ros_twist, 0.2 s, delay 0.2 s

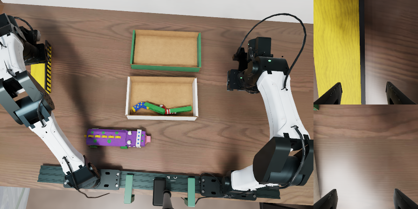R 360 -252 153, 24 1 -97, 3 -100 0, 56. L 442 508 86, 23 3 -97, 20 -98 1, 46. Camera 10 23 925, 31 1 -95, 6 -100 1

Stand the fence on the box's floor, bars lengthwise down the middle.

right_twist: {linear: {x: 0.000, y: 0.000, z: 0.000}, angular: {x: 0.00, y: 0.00, z: 0.00}}
right_gripper: {position: 0.056}
left_twist: {linear: {x: 0.000, y: 0.001, z: 0.002}, angular: {x: 0.00, y: 0.00, z: 0.00}}
left_gripper: {position: 0.046}
